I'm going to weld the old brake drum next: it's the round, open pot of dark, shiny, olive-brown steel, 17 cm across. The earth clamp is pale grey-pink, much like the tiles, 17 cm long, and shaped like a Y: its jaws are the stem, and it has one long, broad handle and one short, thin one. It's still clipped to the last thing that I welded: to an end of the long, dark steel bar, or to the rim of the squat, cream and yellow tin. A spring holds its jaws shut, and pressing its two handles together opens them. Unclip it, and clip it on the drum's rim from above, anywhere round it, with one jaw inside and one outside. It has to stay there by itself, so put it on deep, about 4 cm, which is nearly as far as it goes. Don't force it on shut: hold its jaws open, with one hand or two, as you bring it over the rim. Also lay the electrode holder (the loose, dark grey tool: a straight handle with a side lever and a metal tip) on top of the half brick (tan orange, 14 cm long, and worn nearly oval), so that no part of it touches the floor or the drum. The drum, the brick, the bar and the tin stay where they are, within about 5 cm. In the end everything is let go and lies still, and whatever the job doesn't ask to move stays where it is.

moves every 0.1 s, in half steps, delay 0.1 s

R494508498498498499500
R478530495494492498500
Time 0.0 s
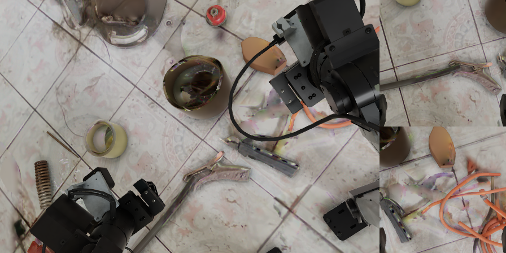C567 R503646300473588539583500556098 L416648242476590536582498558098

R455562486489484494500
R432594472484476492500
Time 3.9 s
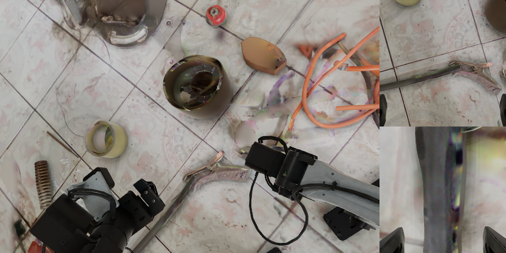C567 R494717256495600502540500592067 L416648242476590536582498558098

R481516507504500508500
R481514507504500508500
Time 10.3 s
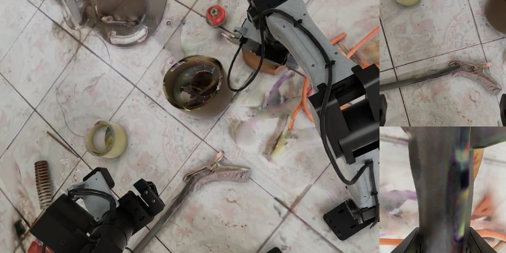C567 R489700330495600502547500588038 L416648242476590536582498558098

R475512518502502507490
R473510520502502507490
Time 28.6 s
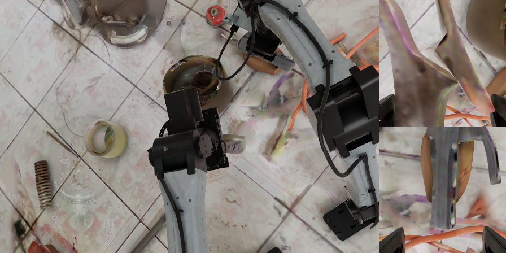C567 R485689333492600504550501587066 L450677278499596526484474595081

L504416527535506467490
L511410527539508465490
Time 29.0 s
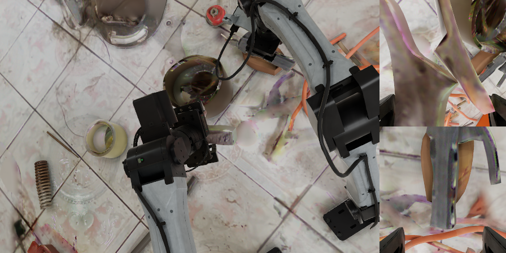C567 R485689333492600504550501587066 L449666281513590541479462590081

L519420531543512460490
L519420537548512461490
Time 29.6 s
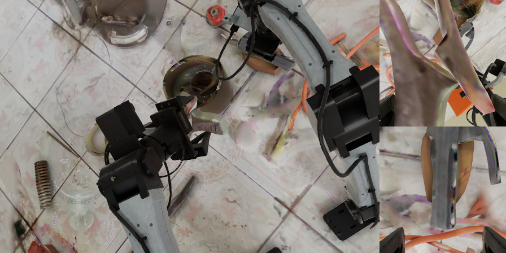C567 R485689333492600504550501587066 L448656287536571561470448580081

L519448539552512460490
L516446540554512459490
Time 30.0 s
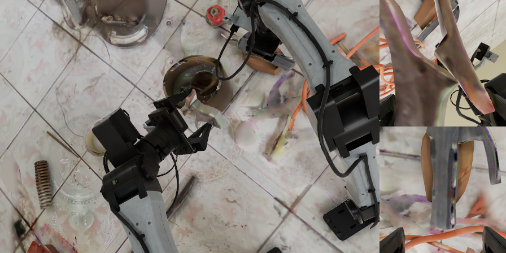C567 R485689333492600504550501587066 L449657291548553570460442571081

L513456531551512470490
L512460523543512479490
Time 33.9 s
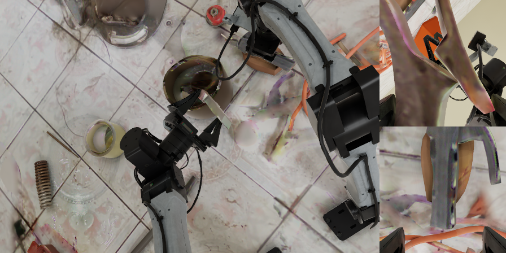C567 R485689333492600504550501587066 L451671295559524578453432556081

L496536507
L496530507
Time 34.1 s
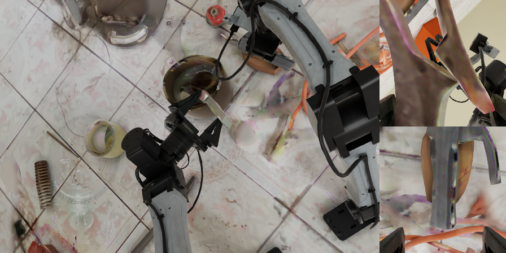C567 R485689333492600504550501587066 L451672295559524578453432556081

L496524507
L496524507
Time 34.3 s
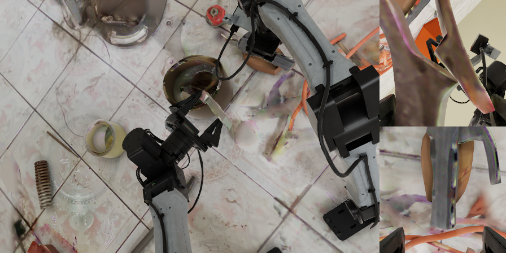C567 R485689333492600504550501587066 L451672295558524578453432556081

L496524507
L496522505493500499490
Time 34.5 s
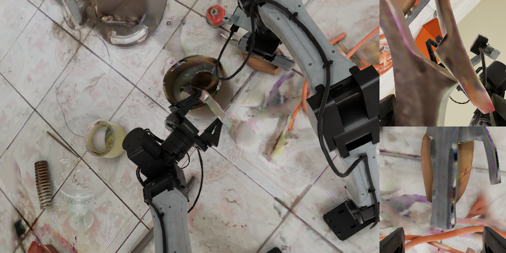C567 R485689333492600504550501587066 L451673296559524577453432556081

L499514502
L499506502
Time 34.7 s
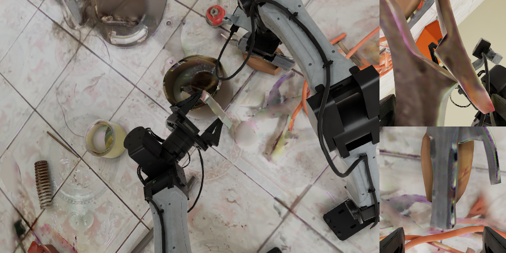C567 R485689333492600504550501587066 L451675296559525577453433557081

hold
hold
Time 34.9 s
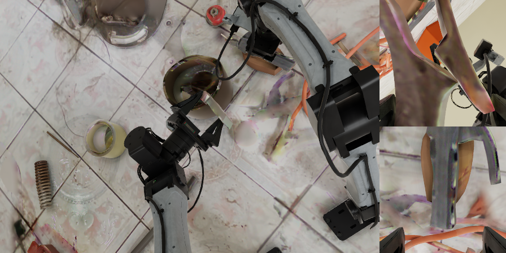C567 R485689333492600504550501587066 L451675296559525577453433558081

hold
L499496502
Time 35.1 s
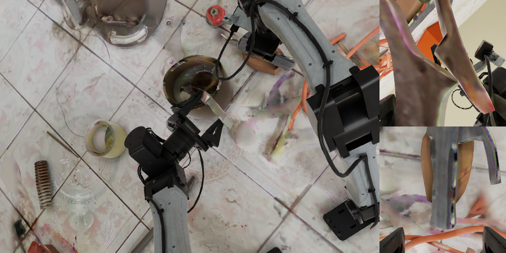C567 R485689333492600504550501587066 L451676295559526577453434558081

L497494503
L500494503
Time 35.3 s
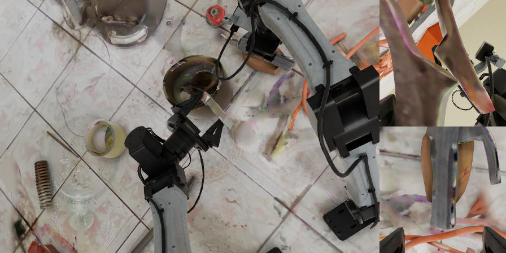C567 R485689333492600504550501587066 L451676296559526577453434559081

L499494502
hold
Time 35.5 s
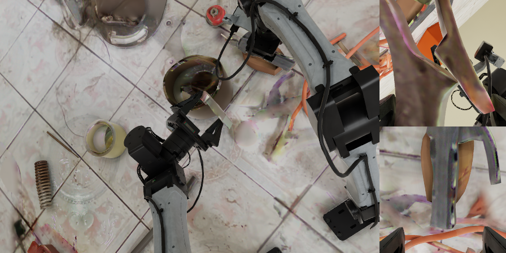C567 R485689333492600504550501587066 L450676296558526577453434558081

hold
L502498501503500500518
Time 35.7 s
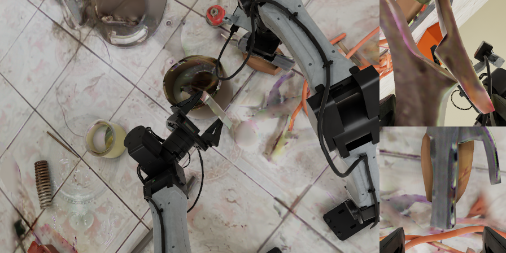C567 R485689333492600504550501587066 L450675296558526577453434558081

L502498501503500500518
L500498500503500500516
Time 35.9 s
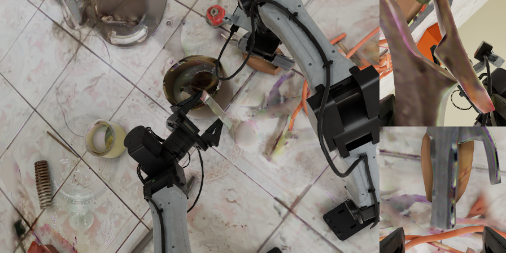C567 R485689333492600504550501587066 L450674296558525577454432557097

L501504498
L502508494495498496500
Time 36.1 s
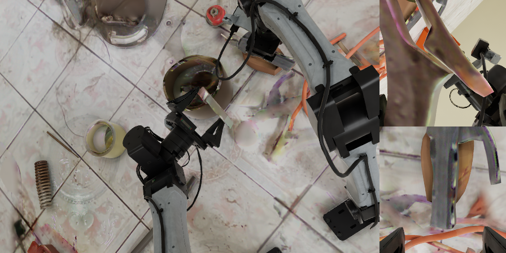C567 R485689333492600504550501587066 L450674297558524578454431556097

L504508495495500496500
L493506486495498496500
L484504476495498496500
L468498460494500498500
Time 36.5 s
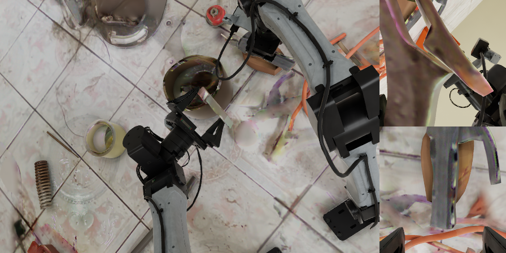C567 R485689333492600504550501587066 L448674295558524578453432556097

L454492446
L454468436
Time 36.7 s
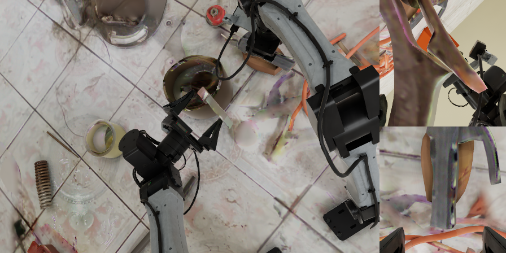C567 R485689333492600504550501587066 L443674292557525579452433556097

L461446431
L472434427
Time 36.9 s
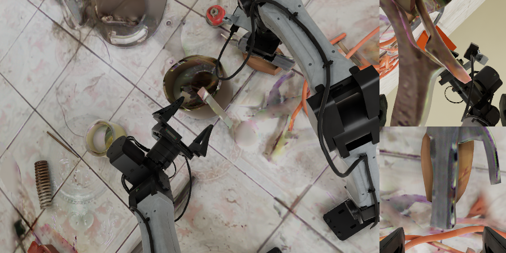C567 R485689333492600504550501587066 L439670289556525579452432555097

L479432422497506497500
L496462439494506495500
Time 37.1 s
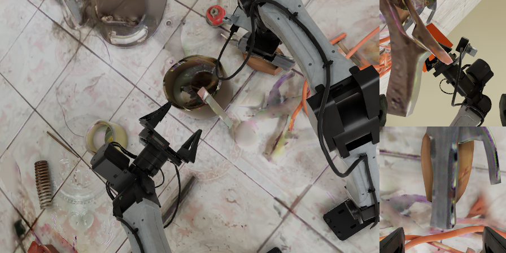C567 R485689333492600504550501587066 L434662284555525580454429554097

L513488456492506491500
L523506472492506491500
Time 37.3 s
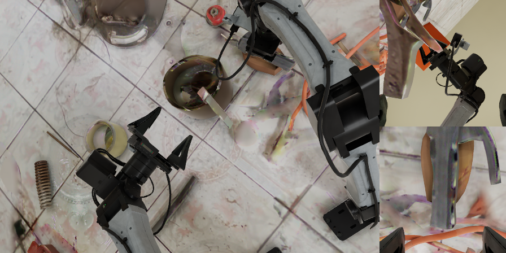C567 R485689333492600504550501587066 L433661282555525580453430554097

L521504481494506492500
L516502487497504495500
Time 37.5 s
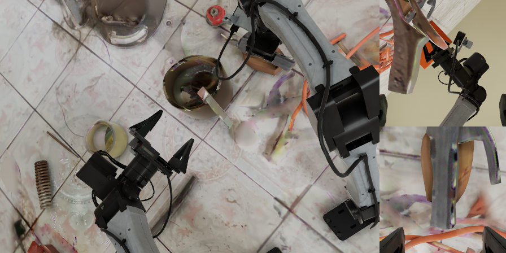C567 R485689333492600504550501587066 L434662281556525579453432556097

L513500487497504495500
L509498492
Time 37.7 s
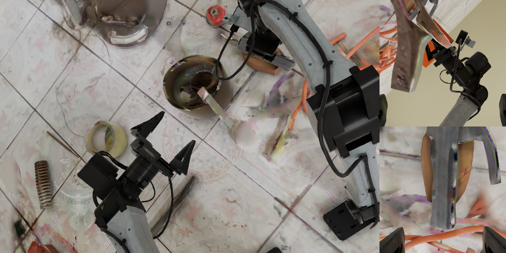C567 R485689333492600504550501587066 L435662280557525578453433557097

L507498495
L504496498
